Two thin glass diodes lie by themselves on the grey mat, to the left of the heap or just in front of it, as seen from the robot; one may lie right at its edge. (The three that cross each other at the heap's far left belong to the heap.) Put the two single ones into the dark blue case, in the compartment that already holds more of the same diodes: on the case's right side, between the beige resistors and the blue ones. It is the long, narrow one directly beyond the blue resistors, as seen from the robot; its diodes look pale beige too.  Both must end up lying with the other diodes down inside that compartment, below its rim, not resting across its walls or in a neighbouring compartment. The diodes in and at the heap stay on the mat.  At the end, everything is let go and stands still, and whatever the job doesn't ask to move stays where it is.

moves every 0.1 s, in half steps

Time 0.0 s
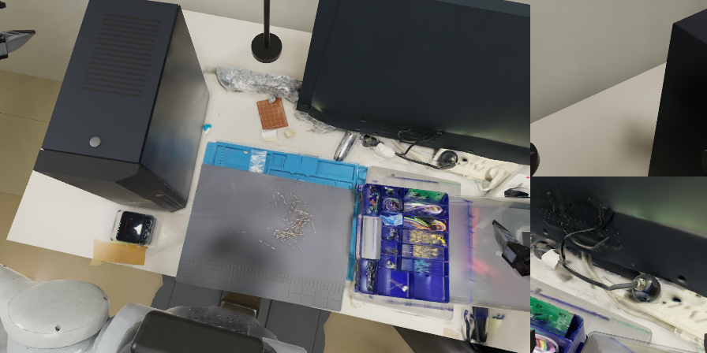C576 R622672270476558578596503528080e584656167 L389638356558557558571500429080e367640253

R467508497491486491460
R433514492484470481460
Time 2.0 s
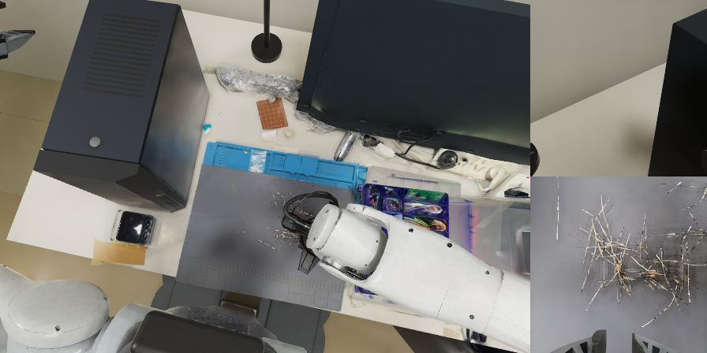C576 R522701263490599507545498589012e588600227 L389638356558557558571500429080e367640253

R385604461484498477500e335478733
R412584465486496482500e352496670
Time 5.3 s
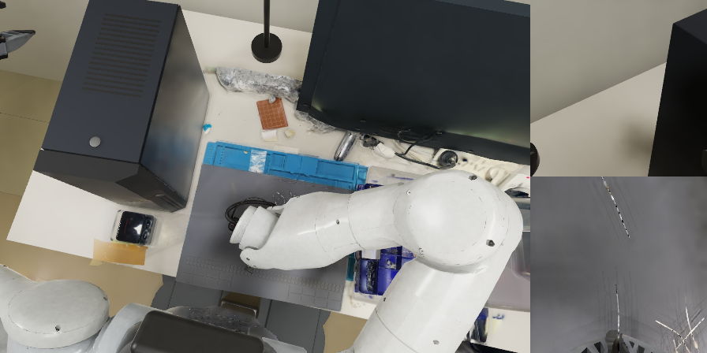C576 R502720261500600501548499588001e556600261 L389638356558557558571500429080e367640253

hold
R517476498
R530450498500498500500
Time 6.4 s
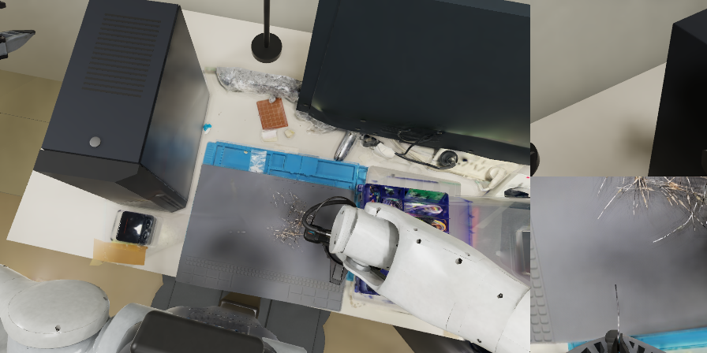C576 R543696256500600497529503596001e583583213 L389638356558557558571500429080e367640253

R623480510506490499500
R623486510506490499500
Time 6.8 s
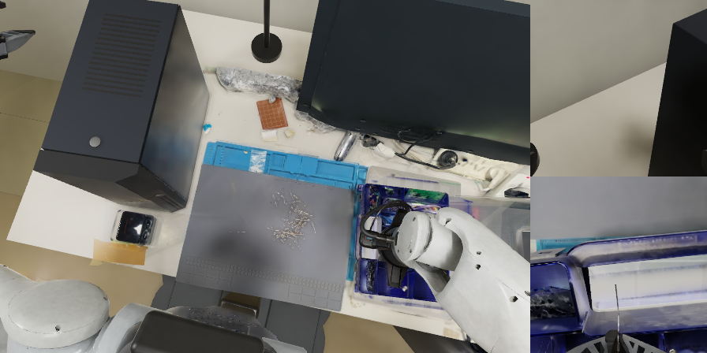C576 R567695256499600499520501598001e583581198 L389638356558557558571500429080e367640253

R613492504504492498500e503508462
R606494501504494498500e508512471
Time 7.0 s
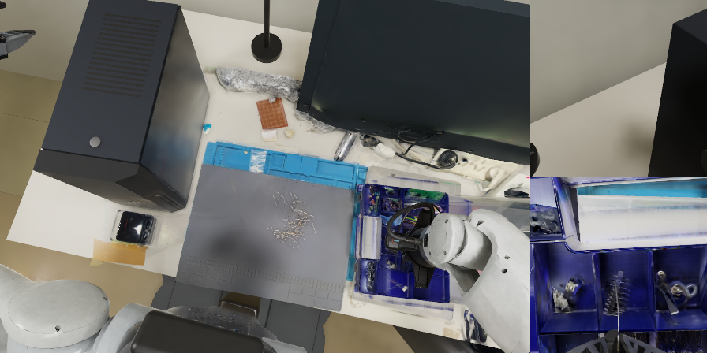C576 R579694256500600499516501599001e583581195 L389638356558557558571500429080e367640253

R576498503
R557498502
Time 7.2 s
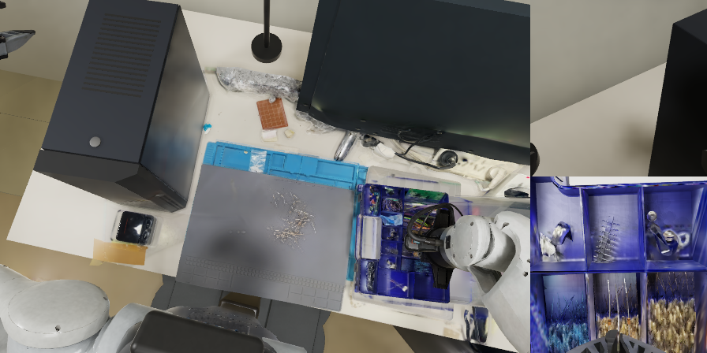C576 R586694256500600500516500599001e583582193 L389638356558557558571500429080e367640253

R530500500
R512500501
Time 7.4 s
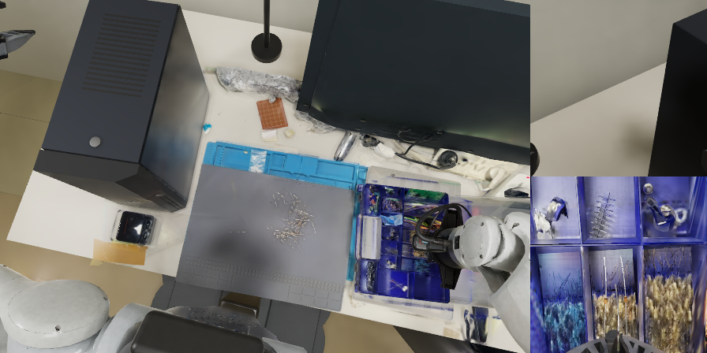C576 R589694256500600500516500599001e583582193 L389638356558557558571500429080e367640253

hold
hold
R499514498
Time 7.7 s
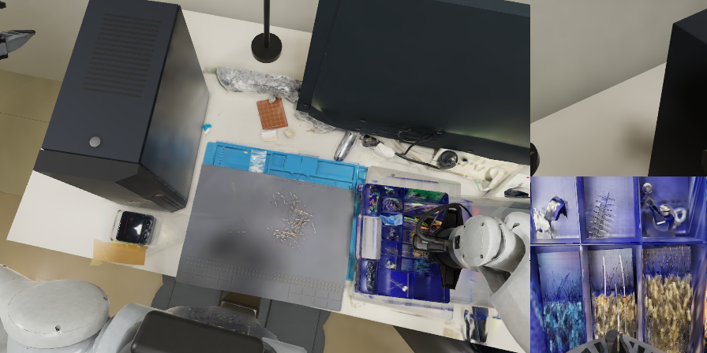C576 R589694256500600501516499599001e584582193 L389638356558557558571500429080e367640253

R498528496
R496534493
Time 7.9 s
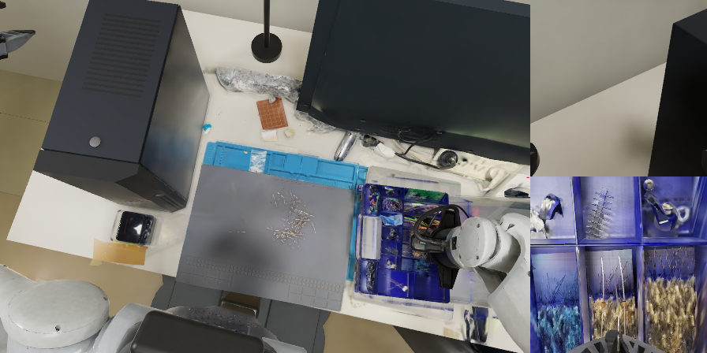C576 R589697256500600501516499599001e585583194 L389638356558557558571500429080e367640253

R495532496
R496524497
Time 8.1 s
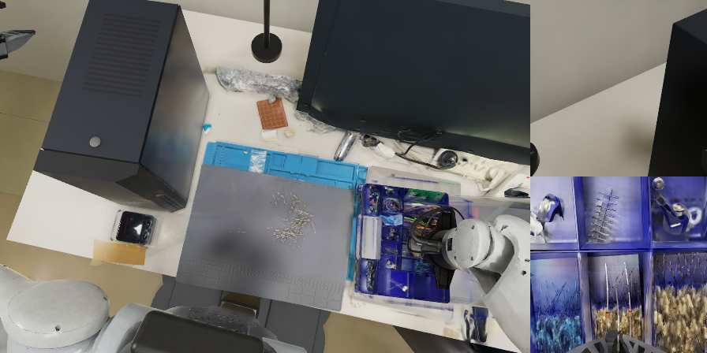C576 R588700256500600501516500599001e586585195 L389638356558557558571500429080e367640253

R497518499
R500510500500502500514
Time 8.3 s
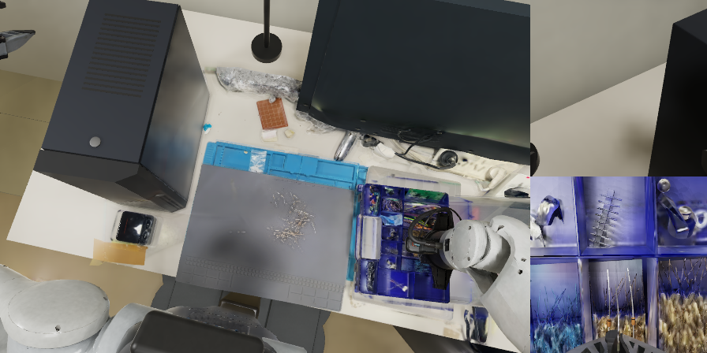C576 R588701255500600500516500599002e586586195 L389638356558557558571500429080e367640253

R500506500500502500508
hold
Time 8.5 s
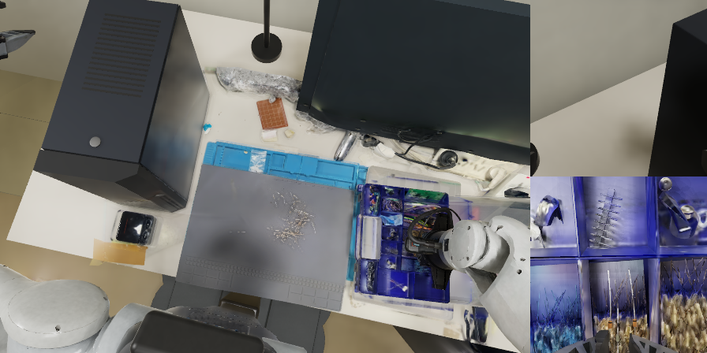C576 R588702255500600500517500599009e587586195 L389638356558557558571500429080e367640253

hold
hold
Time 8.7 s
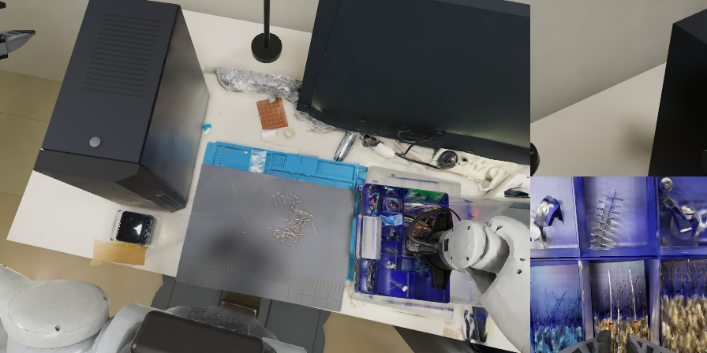C576 R588702255500600500517500599007e587586195 L389638356558557558571500429080e367640253

hold
R501484502
R501468502
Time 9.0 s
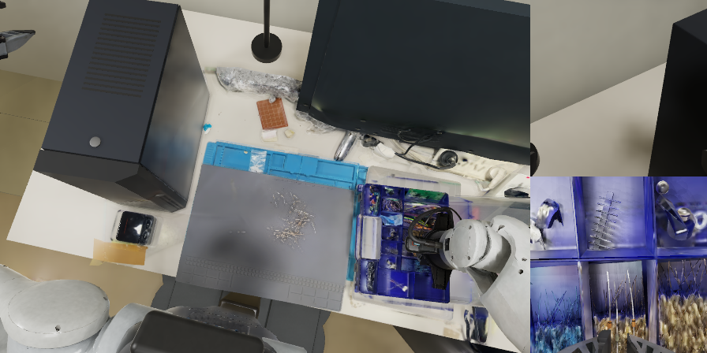C576 R588700255499600500517500599007e586585195 L389638356558557558571500429080e367640253

R484456504
R466452504
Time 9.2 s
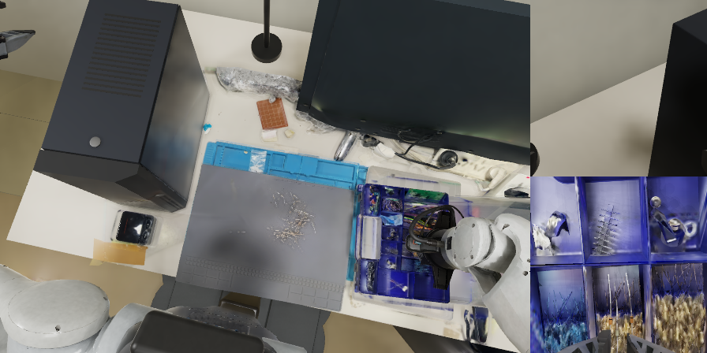C576 R585696256499600500517500598007e584583194 L389638356558557558571500429080e367640253

R425464512499496498506
R393480515499494498506
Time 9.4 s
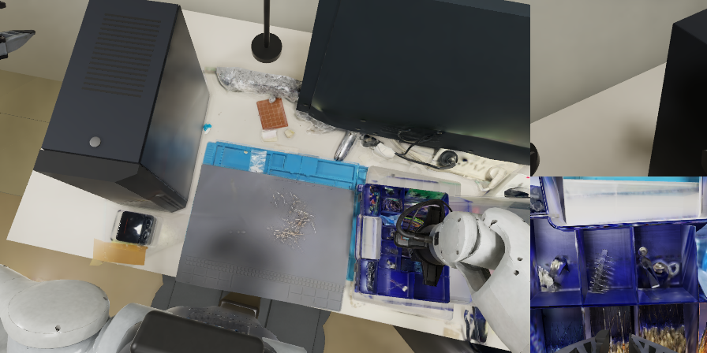C576 R577692258500600501517499599011e583582194 L389638356558557558571500429080e367640253

R374500509498492501500
R371510508498492501500
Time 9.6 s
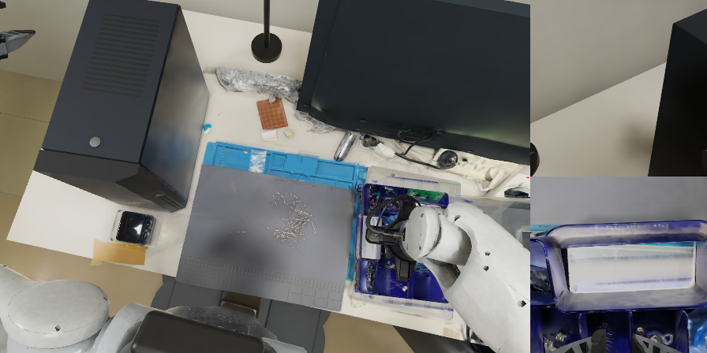C576 R564692260501600502515498599012e584582199 L389638356558557558571500429080e367640253

R369520505496492502500e519526576
R370526502496492500500e513528599
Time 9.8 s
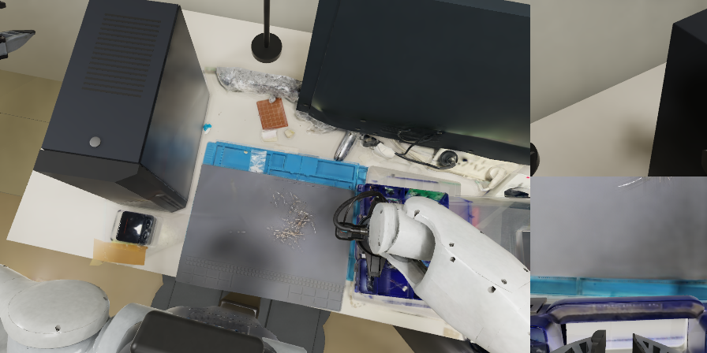C576 R551692263501600503513497599012e585584207 L389638356558557558571500429080e367640253

R369538500495492503500
R374546496492492502500
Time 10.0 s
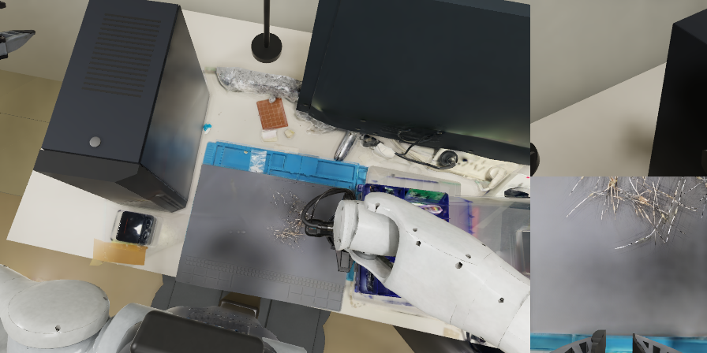C576 R541694264500600504512496599012e585586215 L389638356558557558571500429080e367640253

R379556493491492500500
R381562497493490499500
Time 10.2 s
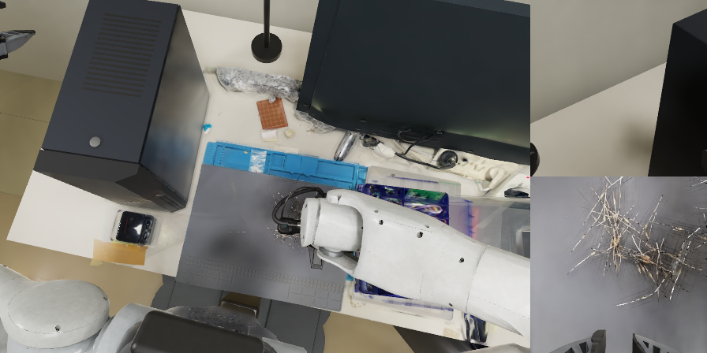C576 R525699266500600503510497599012e580590233 L389638356558557558571500429080e367640253

R380566495493490499500e409530645
R382568494493490499500e389528632
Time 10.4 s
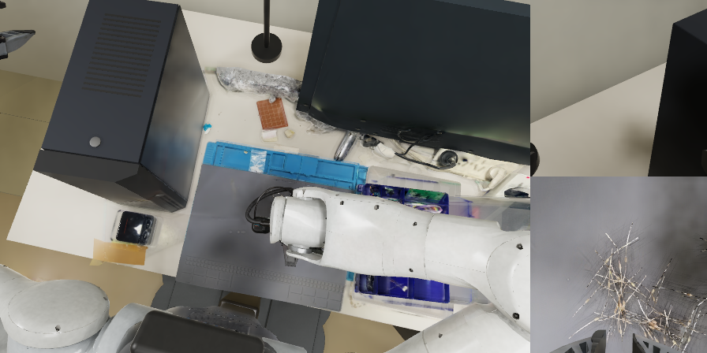C576 R513706267499600502509498600012e572593246 L389638356558557558571500429080e367640253

R394560501496488497500
R401556500495490498500
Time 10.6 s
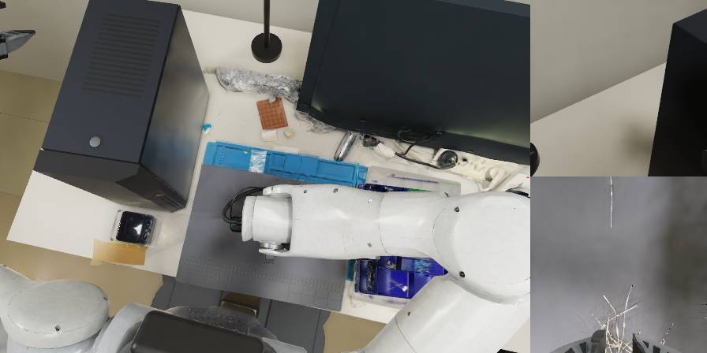C576 R503711268499600502506498600012e562596256 L389638356558557558571500429080e367640253

R426544496495494498500e406516558
R444532496e415496535
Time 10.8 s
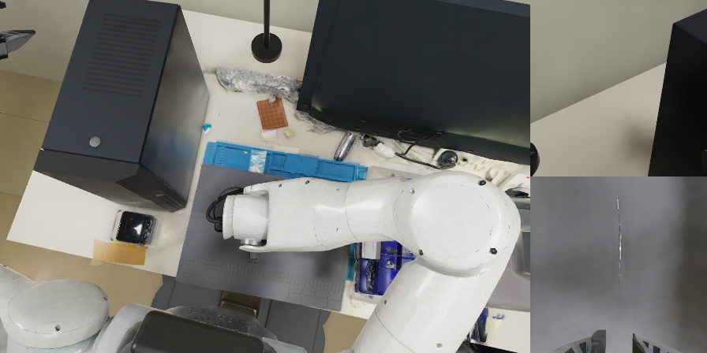C576 R495715268499600499505501600012e554598261 L389638356558557558571500429080e367640253

R476514501
R493506499
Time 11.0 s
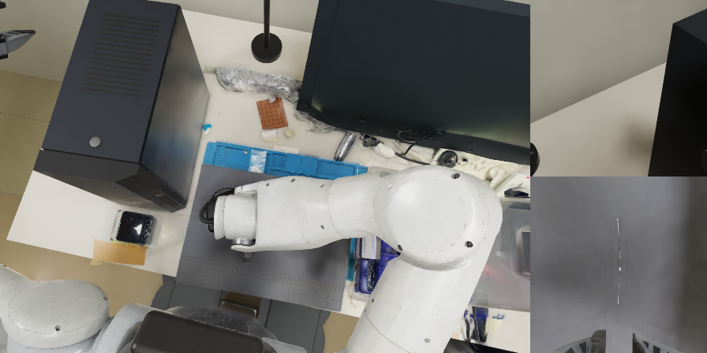C576 R493716268500600500504500600012e550598263 L389638356558557558571500429080e367640253

hold
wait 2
R482514500
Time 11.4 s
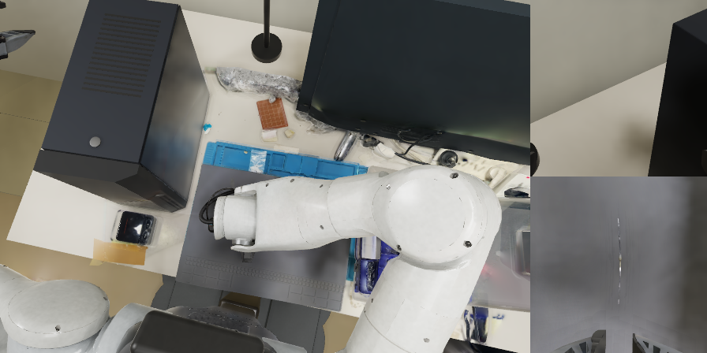C576 R493717268500600500504500600012e548598263 L389638356558557558571500429080e367640253

R465528502500496500500
R459538499e434510521
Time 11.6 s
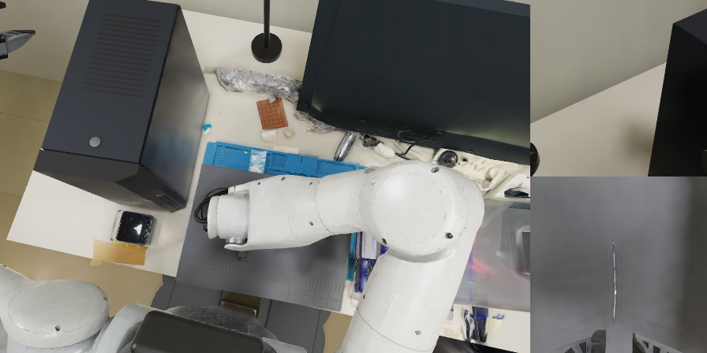C576 R489720269499600500504500600012e544600265 L389638356558557558571500429080e367640253

R464542496500494500500e430506516
R484534499501494497500
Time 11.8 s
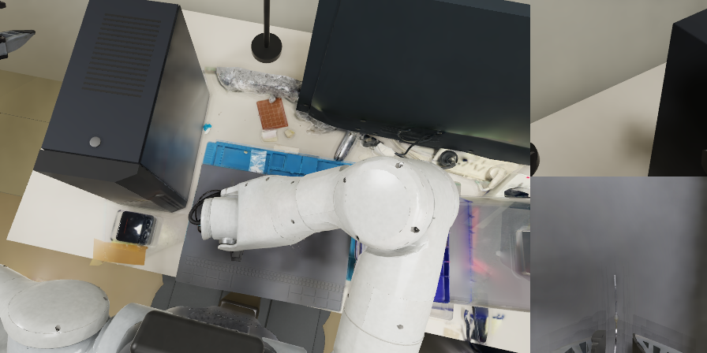C576 R486723269500600500502500600012e538601267 L389638356558557558571500429080e367640253

R492526497
R497520499
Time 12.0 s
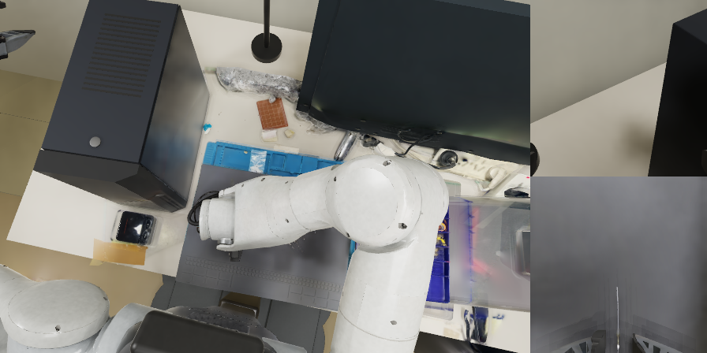C576 R486726269500600500501500600012e536602268 L389638356558557558571500429080e367640253

R497518499e474498502
R499510498e477492499
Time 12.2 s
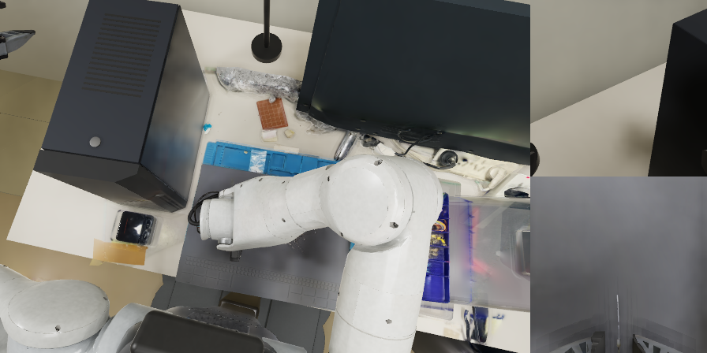C576 R485727268499600499502501600012e535602268 L389638356558557558571500429080e367640253

hold
R502504499502500499488
